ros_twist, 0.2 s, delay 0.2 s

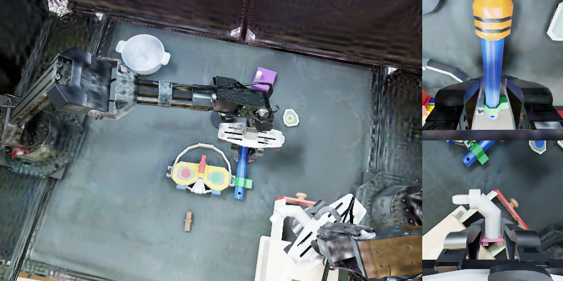R -67 -196 161, 17 8 -98, 79 -60 9, 21. L 63 -67 21, -27 -2 -96, 7 -100 0, 21. Camera -101 -10 727, 26 5 -96, 21 -98 1

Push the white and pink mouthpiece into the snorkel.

right_twist: {linear: {x: -0.037, y: 0.117, z: -0.035}, angular: {x: -0.03, y: 0.07, z: -1.76}}
right_gripper: {position: 0.000}
left_twist: {linear: {x: 0.000, y: 0.000, z: 0.000}, angular: {x: 0.00, y: 0.00, z: 0.00}}
left_gripper: {position: 0.000}
